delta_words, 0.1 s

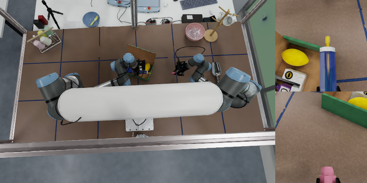R 355 1545 563, -48 87 -10, -20 0 98, 28. L 1 1455 539, 25 97 -1, -5 0 -100, 30. Camera 1628, -1 97 23, 100 1 0

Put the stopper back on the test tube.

R left 45 up 53 near 10 cw 4 close 28 L right 0 tipaway 0 close 30
